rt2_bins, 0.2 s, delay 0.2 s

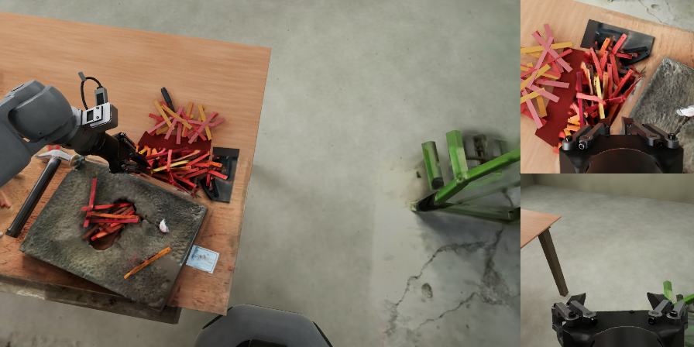R 294 -448 247, 75 30 -59, 37 -93 0, 90. L 438 362 73, 8 -34 -94, -94 -33 4, 17. Camera 161 41 876, 36 6 -93, 16 -99 0

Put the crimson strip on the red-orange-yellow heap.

0 128 128 128 128 128 128 0 108 136 126 125 128 121 204
